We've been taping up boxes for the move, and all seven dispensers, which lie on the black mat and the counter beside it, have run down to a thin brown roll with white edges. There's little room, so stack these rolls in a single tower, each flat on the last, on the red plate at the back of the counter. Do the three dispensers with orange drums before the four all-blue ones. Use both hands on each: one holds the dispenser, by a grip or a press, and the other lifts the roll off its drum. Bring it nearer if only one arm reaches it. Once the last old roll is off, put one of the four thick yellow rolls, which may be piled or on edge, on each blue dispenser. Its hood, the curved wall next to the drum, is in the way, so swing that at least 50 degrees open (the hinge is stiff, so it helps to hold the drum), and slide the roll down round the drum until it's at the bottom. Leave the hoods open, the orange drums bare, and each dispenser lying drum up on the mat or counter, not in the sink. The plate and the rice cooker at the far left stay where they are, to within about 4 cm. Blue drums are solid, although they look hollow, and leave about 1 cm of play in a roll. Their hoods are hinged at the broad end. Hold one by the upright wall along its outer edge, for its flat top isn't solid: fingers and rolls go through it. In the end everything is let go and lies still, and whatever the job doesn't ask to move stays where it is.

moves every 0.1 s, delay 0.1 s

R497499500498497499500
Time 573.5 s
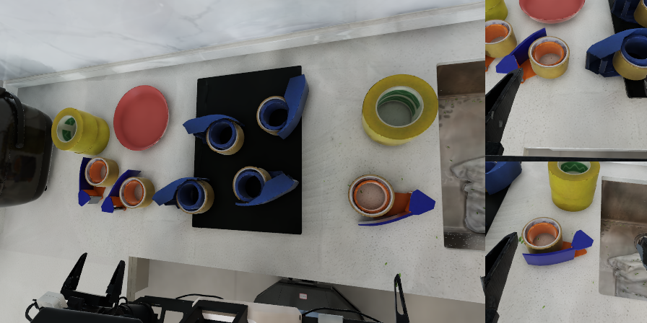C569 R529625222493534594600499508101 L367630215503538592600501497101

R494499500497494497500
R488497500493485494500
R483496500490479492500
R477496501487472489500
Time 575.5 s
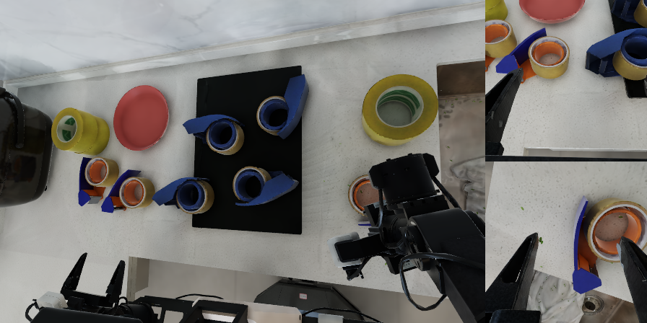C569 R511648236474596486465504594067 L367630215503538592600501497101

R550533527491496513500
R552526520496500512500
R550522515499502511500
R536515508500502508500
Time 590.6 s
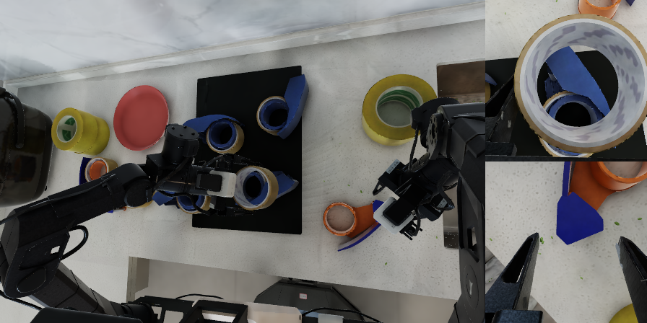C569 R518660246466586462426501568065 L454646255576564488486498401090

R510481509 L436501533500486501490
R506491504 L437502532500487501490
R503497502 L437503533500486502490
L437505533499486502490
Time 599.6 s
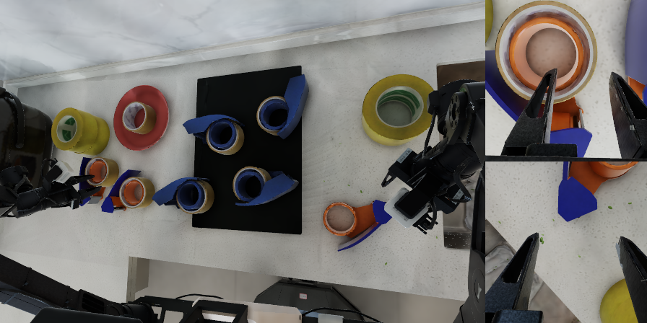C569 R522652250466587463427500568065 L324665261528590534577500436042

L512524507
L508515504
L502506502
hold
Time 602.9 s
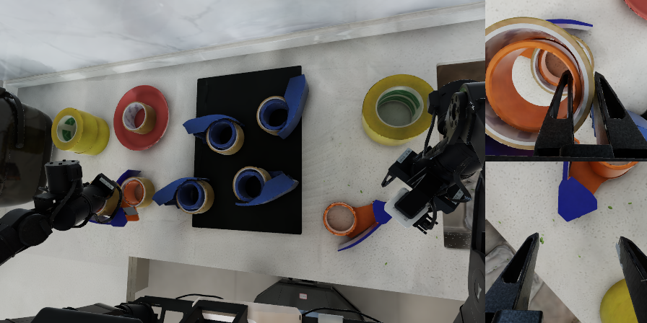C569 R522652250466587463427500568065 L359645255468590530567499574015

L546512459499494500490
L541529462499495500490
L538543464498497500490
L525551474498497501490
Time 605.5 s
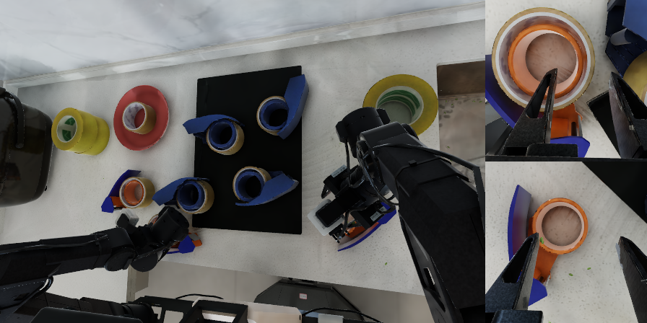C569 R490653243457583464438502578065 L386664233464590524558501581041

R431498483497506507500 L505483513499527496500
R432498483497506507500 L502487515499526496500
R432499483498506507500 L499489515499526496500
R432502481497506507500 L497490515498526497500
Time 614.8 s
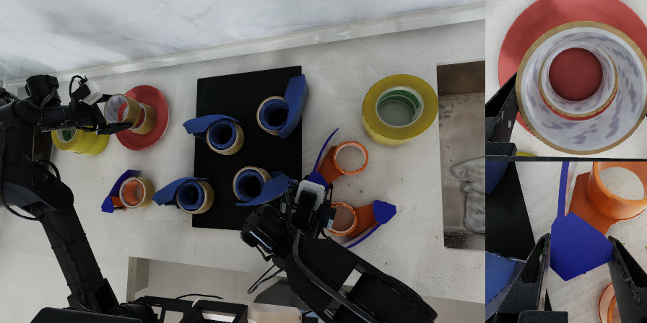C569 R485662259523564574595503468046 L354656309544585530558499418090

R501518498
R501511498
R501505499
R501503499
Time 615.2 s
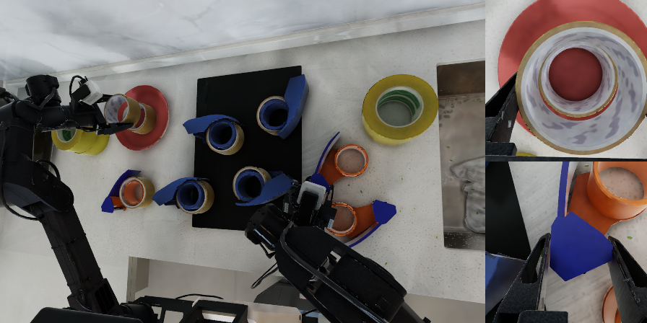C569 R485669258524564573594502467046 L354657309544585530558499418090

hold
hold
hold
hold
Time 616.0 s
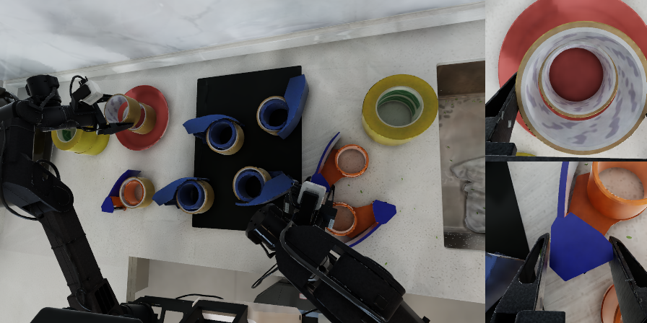C569 R485669258525564573594501467056 L354657310544585530558499418090

R499491497 L500514497
R496482492 L500515497
R493473489 L500514498
R491468491 L501507499
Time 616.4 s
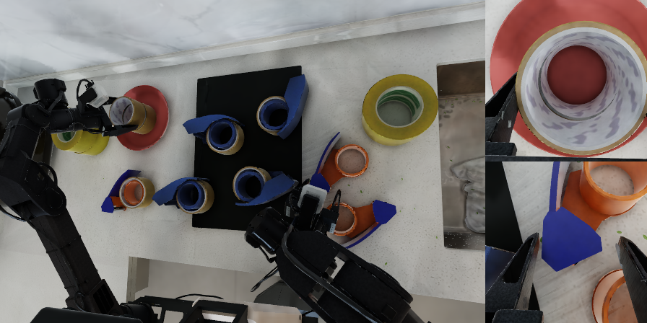C569 R486667255526565571594499467065 L354662309544585530558499418090

R491467493 L500503500
R493467496 L500503499
R494467497 L500503499
R495473499 L500503499
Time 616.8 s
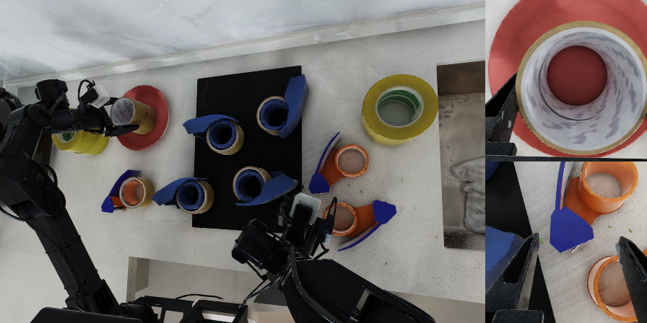C569 R484657252526565572594499467065 L354662309544584530558499418090

R495479499 L500503499
R497488500 L500503499
R498493501 L500503499
R498496501 L500502499
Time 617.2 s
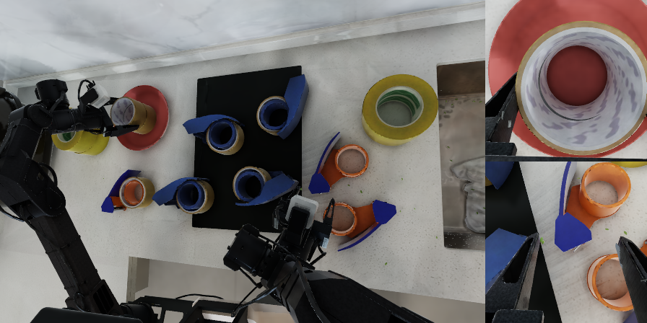C569 R484651251525565572594500467065 L354662309544584530558499418090

R498496500 L500502499
R498496500 L500502499
R498497500 L500502500
R499498501 L500502500
R499498500 L500502500
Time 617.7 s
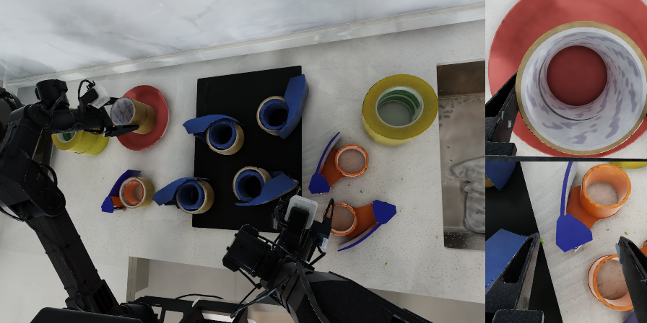C569 R483651252525564572594500467065 L354662309544584530558499418090

hold
hold
hold
hold
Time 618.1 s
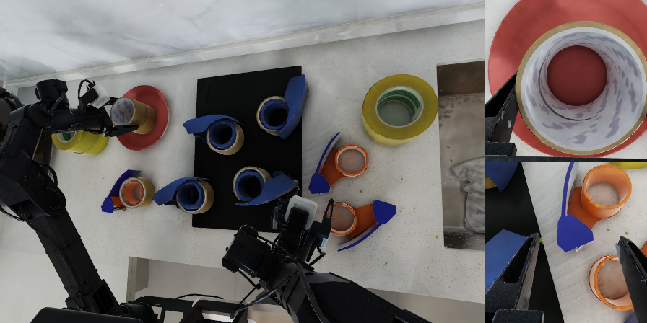C569 R483650252525564573594501467065 L354662309544584530558499418090

L500502500499500500514
L500501500499500500511
L500501500500500500509
L500493501
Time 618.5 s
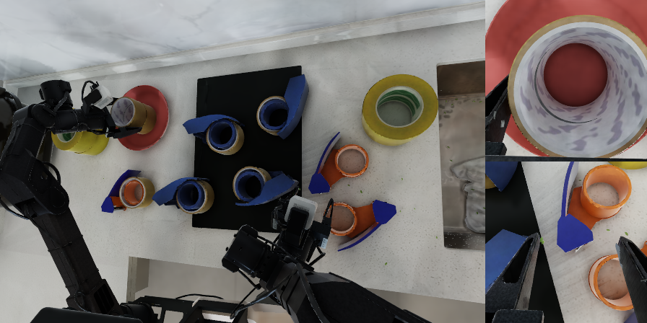C569 R483650252525564573594501467065 L354665309544585528558497418099

L500489503
L499492502
L499497501
L496494498
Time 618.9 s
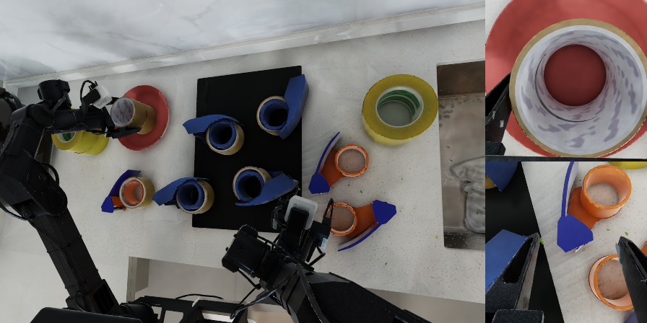C569 R483650252525564573594501467065 L355664309544585529558498418100

L494489497
L487478493
L482469491
L482469487500498502500
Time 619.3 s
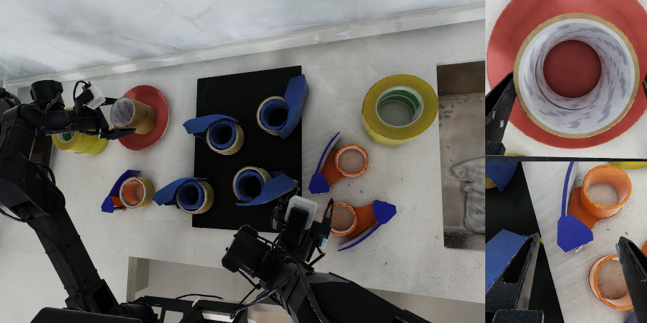C569 R483650252525564573594501467065 L353658307545585528557497418100

L485474485500498503500
L489480474498498503500
L488484465496497505500
L490486452494495507490
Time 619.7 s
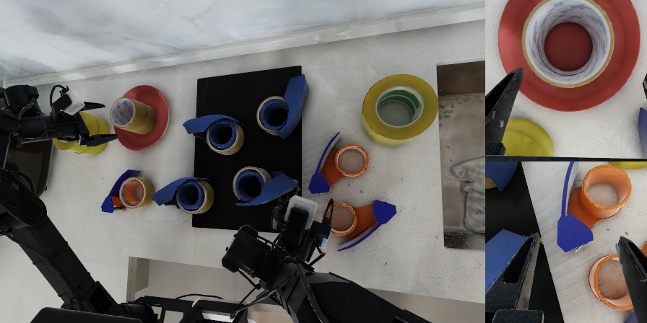C569 R483650252525564573594501467065 L348649300541587529559499419100

L492486445494494508490
L497492439492493508460
L500498437492491509461
L509507437493491507465
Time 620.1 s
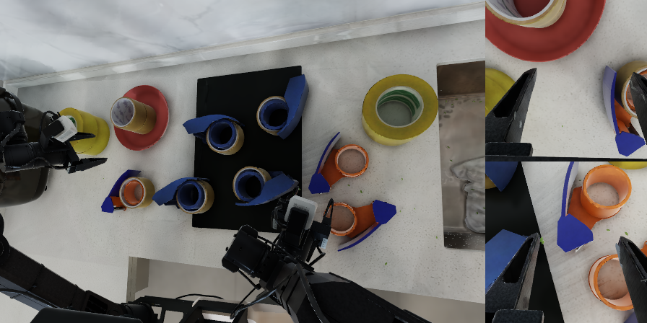C569 R483650252525564573594501467065 L346644279528593524565500424068

L515514438494491505483
L520522439495492504493
L525527441495493503500
L524530451496495501500
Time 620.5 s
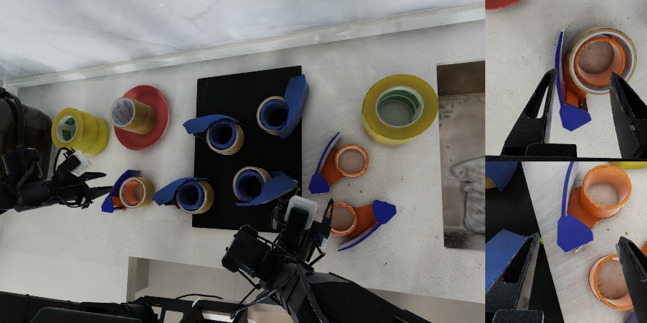C569 R483650252525564573594501467065 L351650257518596521575500434042

L521532462497497501500
L513527478497498501500
L509521488
L503511497
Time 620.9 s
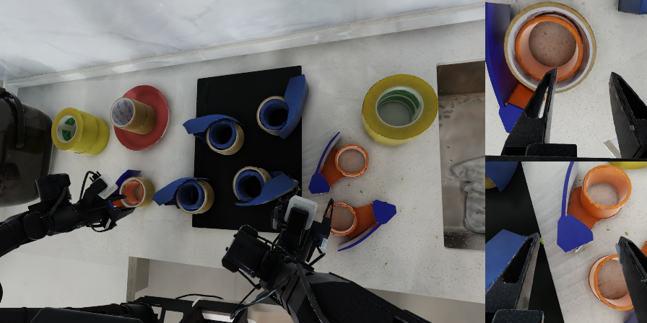C569 R483650252525564573594501467065 L358659246516597518578499438042

L502506496
L500502498
L500501498
L500501498
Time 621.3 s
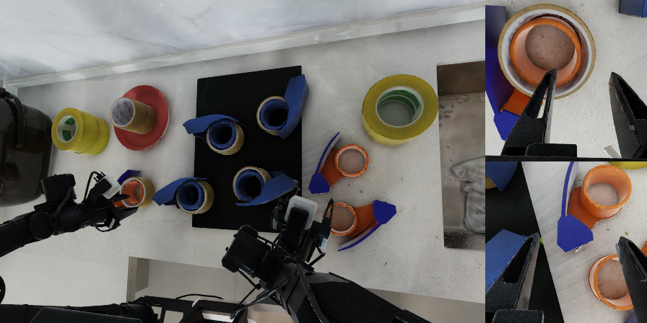C569 R483650252525564573594501467065 L359662246516597518578499438042

L500501498
L500501498
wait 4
L503507501
L506514503
L508523504
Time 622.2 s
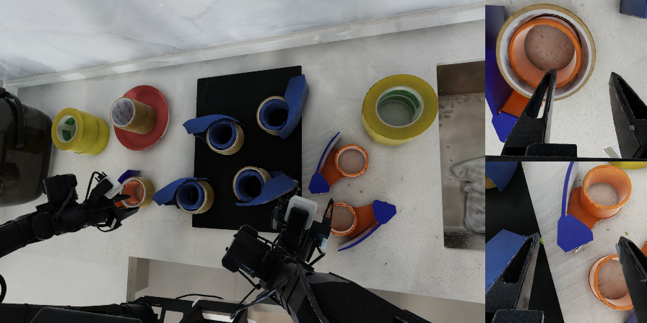C569 R483650252525564573594501467065 L359664246515597519578500438042

L508528505
L505524502
L503516501
L501507501
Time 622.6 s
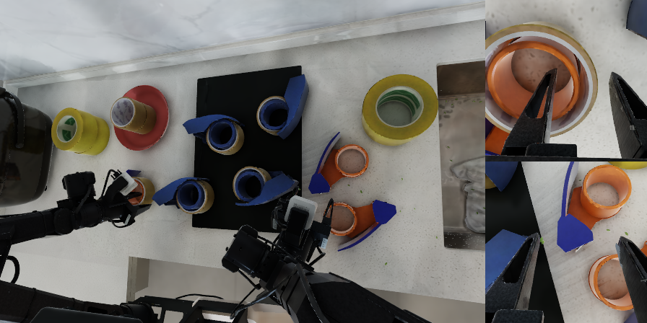C569 R483650252525564573594501467065 L362673247516597518578499438042

L501502501
L500500500500499500460
L500500500500499500460
L500500500500500500473
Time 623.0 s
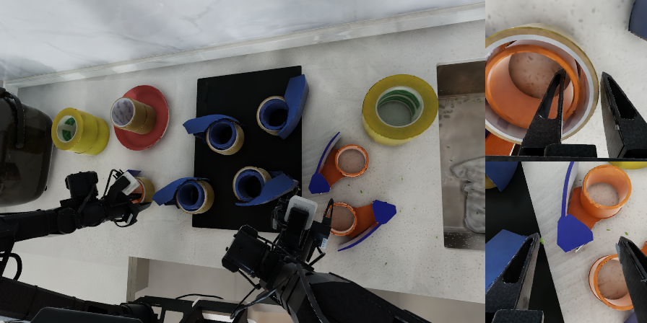C569 R483650252525564573594501467065 L362674248516597518578499438027

L500500500500500500482
L500500500500500500483
L500500500500500500483
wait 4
L500493500
L500486500
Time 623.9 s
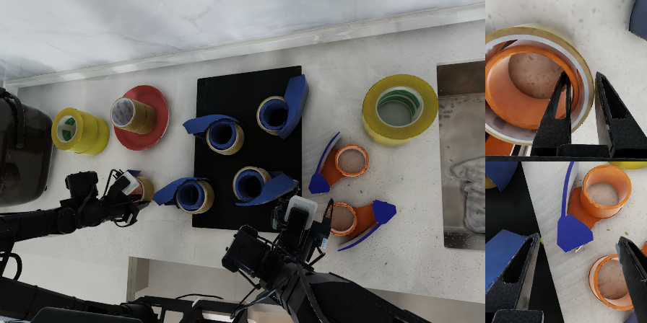C569 R483650252525564573594501467065 L362674247516597517579498438018

L501478501501495500490
L500474505503489501490
L502476502502479501490
L504480499502471500490
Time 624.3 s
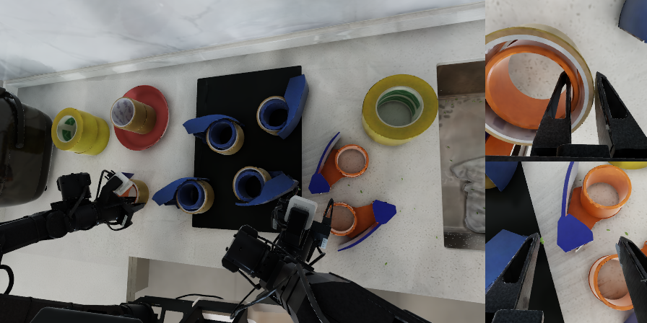C569 R483650252525564573594501467065 L362667246513597518586498449017

L506485497502469500490
L507489494501468501490
L507492495501467501490
L507493495501467500490
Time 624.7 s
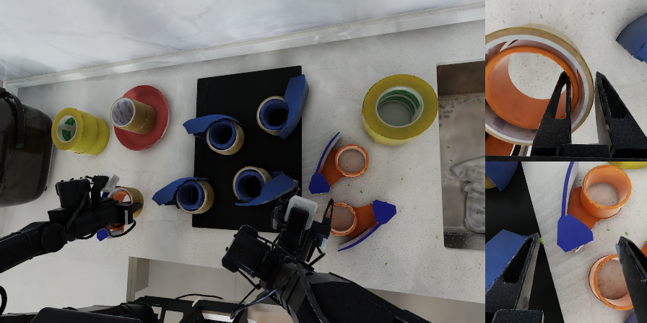C569 R483650252525564573594501467065 L364662245501597522600499497017

L506495495501467500490
L506495494501467500490
L507497493500467500490
L507498494500467500490
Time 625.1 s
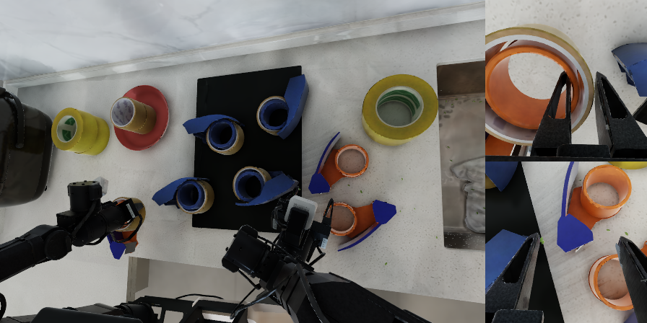C569 R483650252525564573594501467065 L366660242490597521588499547017

L507499496500468500490
L507501496500467500490
L508503495500467500490
L510505494500468500490
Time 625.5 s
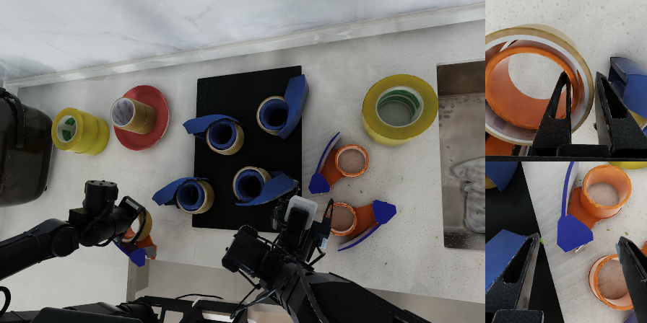C569 R483650252525564573594501467065 L368660240482597514558499582017

L511508494499468501490
L512511493499468500490
L512515494499471500490
L511518494499474500490
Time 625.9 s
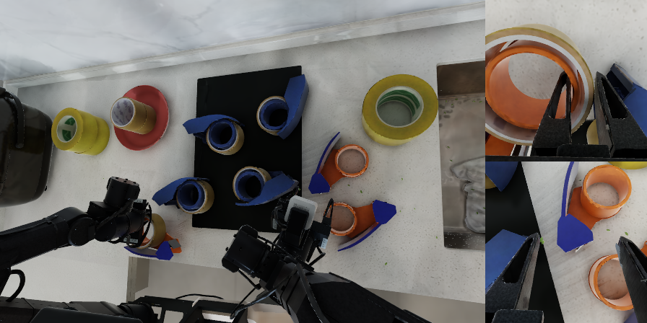C569 R483650252525564573594501467065 L372664237477597503506498600017

L507519497499484500490
L504518499499492500490
L501515500500497500490
L500513499
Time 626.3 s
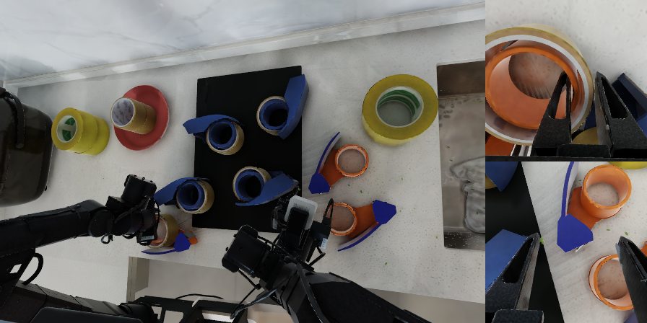C569 R483650252525564573594501467065 L375671236476597498485499599017

L499507499
L499502499
hold
hold
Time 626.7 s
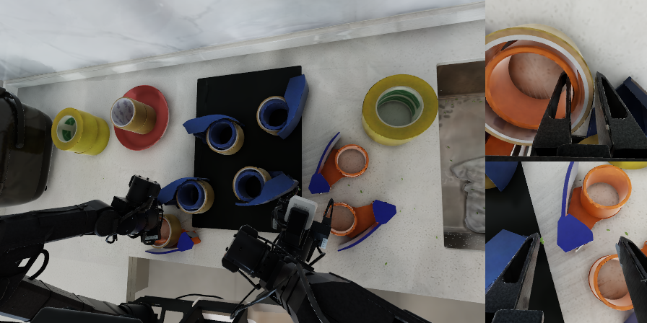C569 R483650252525564573594501467065 L375674236476597497485499599017

R496502504500498500500 L499500500499499500525
R491504509500497500500 L499500499499499500525
R482508516500493500500 L501494500500499500519
R476512522499489499500 L503487501
R468514524499483500500 L507476503501501499500
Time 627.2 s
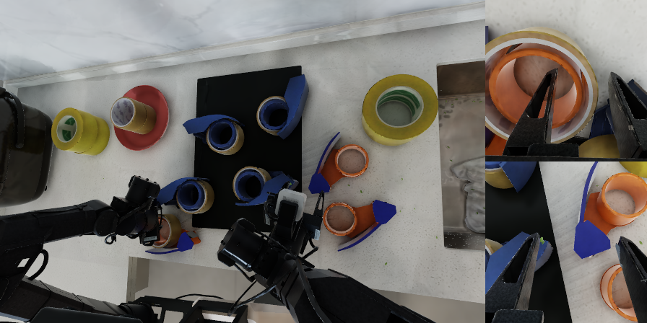C569 R477650256518564575597501476065 L375673235476597496484501599041

R464515523499477500500 L510468505
R464512517500474501500 L509471506501511499500
R466511511499473500500 L507477508501521500500
R466509503499472499500 L504483507501528500500
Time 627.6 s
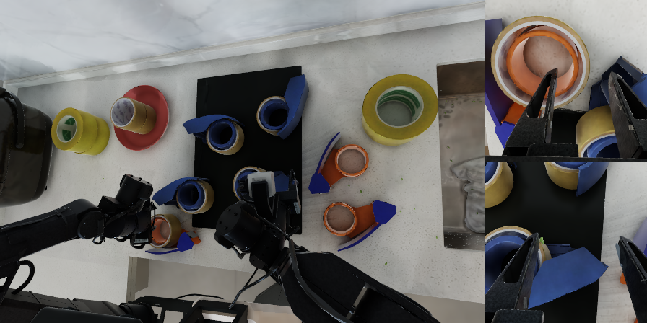C569 R461653263490564576599502511065 L377663236476597498495501600041

R465506498499471499500 L503486508502532499500
R465503492499471499500 L502489508502533499500
R466500488500471500500 L501492507501534499500
R466499483500471500500 L500494506500534499500
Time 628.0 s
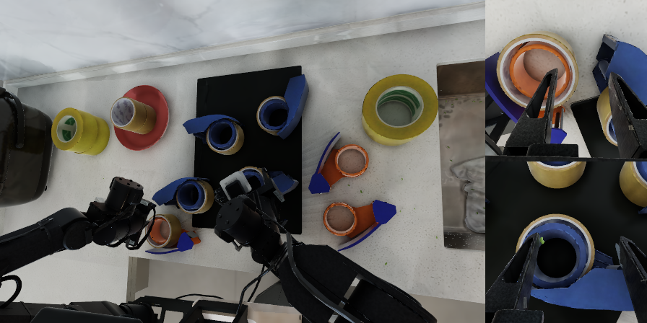C569 R446654261460565564585501552065 L378658239479597509542500591041

R466499480500471500500 L499495506500533498500
R466498476499471499500 L498496506500532498500
R466498473499471499500 L497497506501532499500
R466498470500471500500 L497497506501532499500
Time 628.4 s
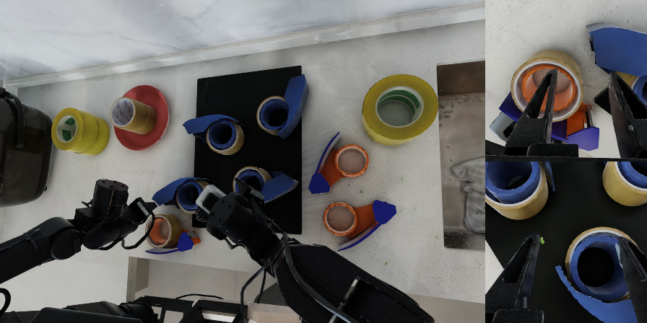C569 R433652252437565543557500582065 L378656241488598518582500557041

R467500469500472500500 L497497505500532499500
R469503466499471500500 L497498505500532500509
R469505465499471500500 L497498505500532500509
R470509464500472500500 L496498504500532500512
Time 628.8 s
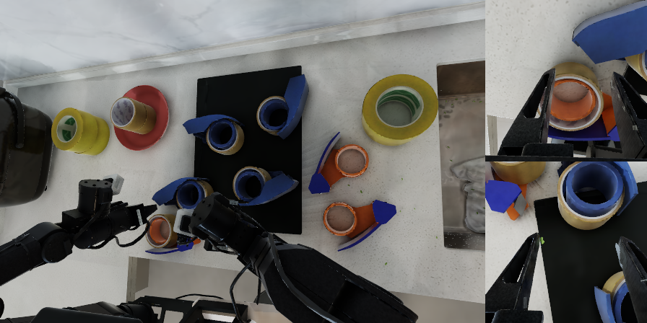C569 R421651239425564514518500598065 L377655243498598520600500510047

R470513463500472500500 L496497505501532499508
R472520467499475499500 L496497505502532499513
R474525472498479499500 L496497505502532499510
R481526481498487498500 L496497504502532499515
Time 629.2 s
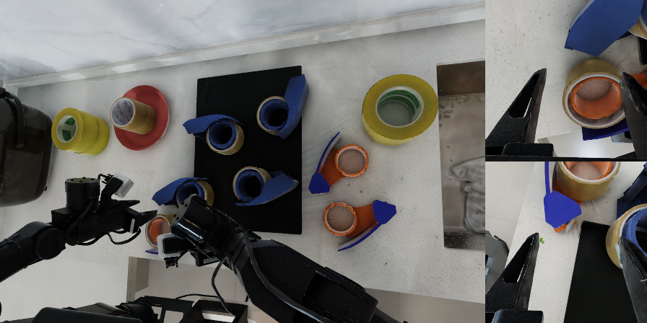C569 R411652227423563490485498599065 L376655243508598519594499465060

R487524487499492498500 L496498503501532499510
R494516492499496499500 L495499502501532499515
R498509495 L495499502501532498511
R499505497 L495498501501532497515
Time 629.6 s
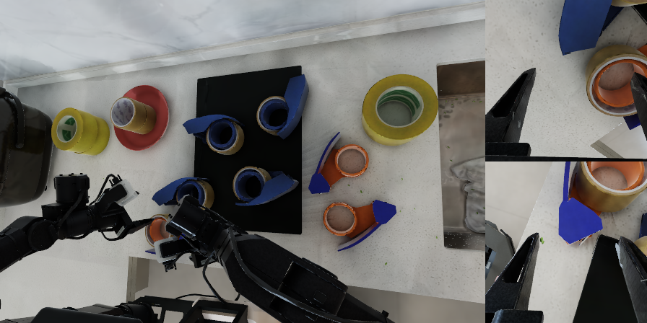C569 R406659223426564479473500596065 L375654244520597514559499420081

R500503498 L495499501501532496510
R500503498 L495499500501532495511
R500502498 L495499499500531494507
R500502499 L495499497499531493505
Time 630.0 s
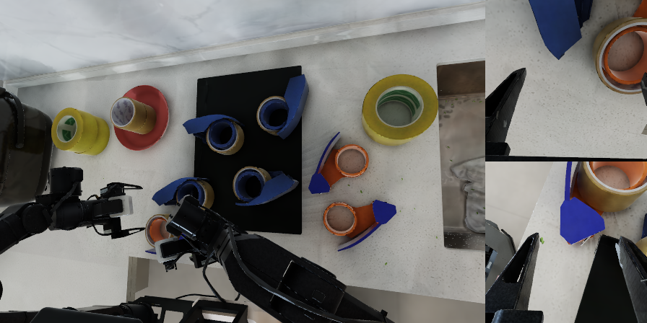C569 R405660222426564479473500596065 L374654243531595504512500401097

L495500497498531492500
L495500495497530491500
L495501494495530490500
L495503491493530490500
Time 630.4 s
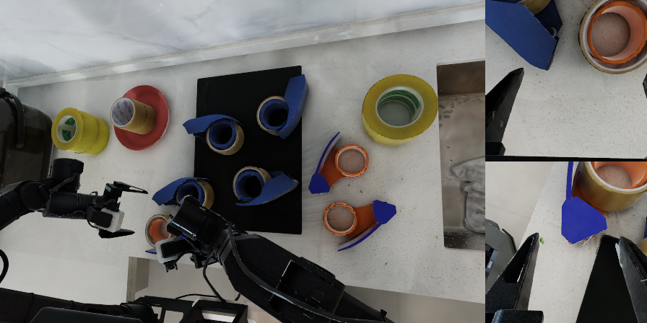C569 R405660222426564479472500596065 L372654240540590485465500406100

L497506490492530490500
L499511488493526493500
L502515487494523495500
L505513489496516497500
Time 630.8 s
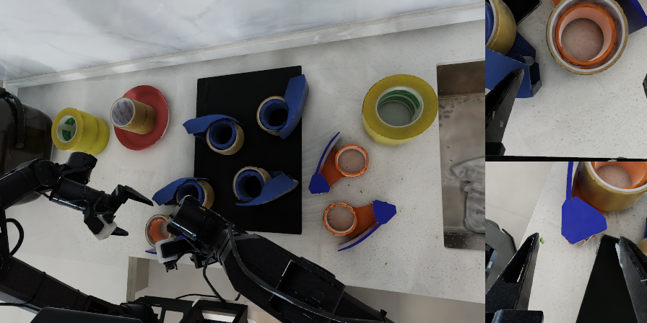C569 R405660222426564479472500596065 L371657235540583461430500428100

L506510493497509499500
L503505497499504500500
L502502499
hold
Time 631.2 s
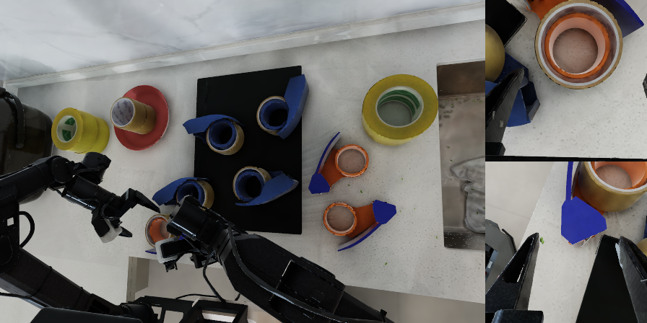C569 R405660222426564479472500596065 L373660232537581455423499437100

hold
R495506501500499500500 L502507496
R489512501 L504512493500502500500
R484522499500499499500 L505514491
R481530497500498498500 L506514491
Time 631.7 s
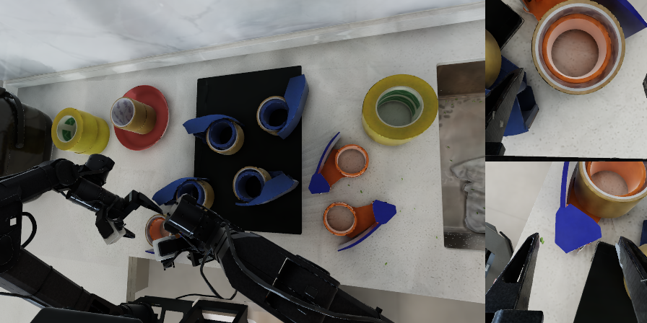C569 R402661223425563479472500596065 L373663231536581455422500438100

R485527495 L506515490
R491521493 L507515490
R497511495 L508515490
R498504498 L508515490
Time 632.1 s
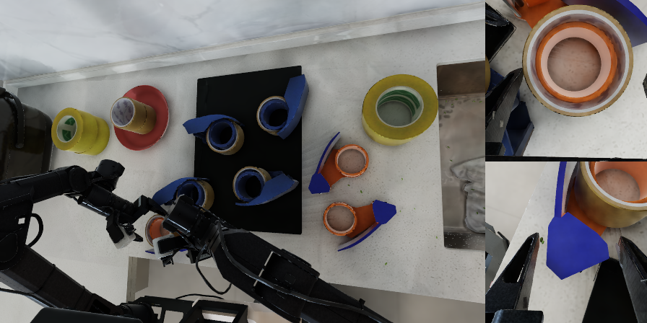C569 R397669221427564477470500596065 L376668228536582454421500438100

R499501500500500500460 L507513491
R500501499500500500460 L507511492
R501501499500500500460 L505506495
R501501499500500499460 L502502498
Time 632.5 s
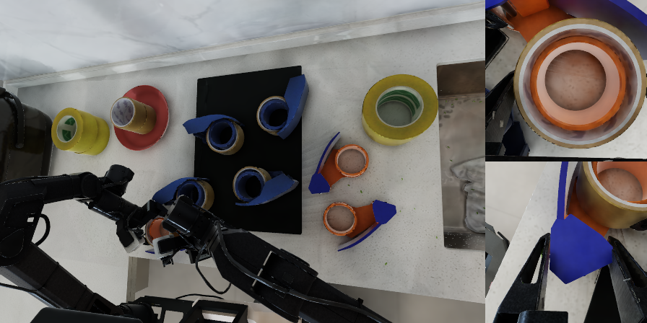C569 R397669221427564477470500596046 L378673225535582454421500438100

R501501499500500499460 L501501500499500500460
R500501500500500500460 L501501500500500500460
R500501500 L500501500500500500460
L501500500500500500460
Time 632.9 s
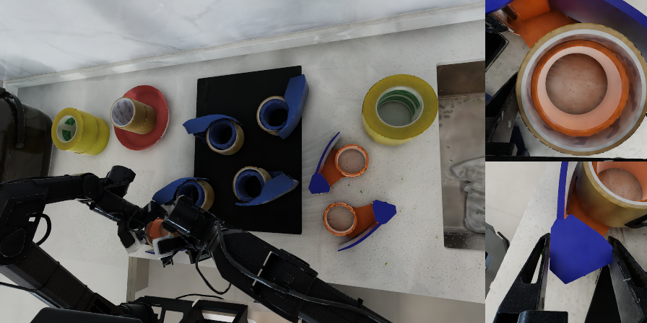C569 R397669221427564477470500595046 L378673225536581454421500438090

L501500500500500500460
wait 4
L500494500
L500487500
L500472501
L500461501
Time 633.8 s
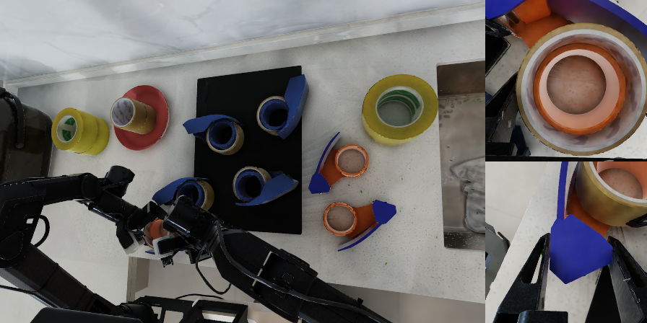C569 R397669221426564477470500595046 L378670224536581453421499438090

L499456508501495500490
L499456514501491500490
R501493500 L497462529501483500490
R501485500 L495467541501478500490
